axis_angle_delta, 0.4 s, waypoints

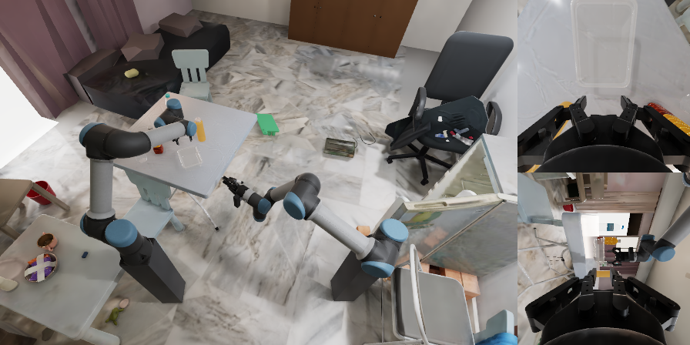R 395 182 805, 63 78 -1, 1 0 100, 29. L 678 457 840, -1 1 -100, -41 91 1, 70. Camera -540 0 2066, 62 -1 -79, -1 -100 0

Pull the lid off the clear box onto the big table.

right position: 0.0 0.0 0.0; rotation: -0.55 0.61 -0.57 0.1; gripper: 2.9
left position: -0.1 0.0 -4.5; rotation: -0.82 -0.23 -0.52 0.7; gripper: 7.0
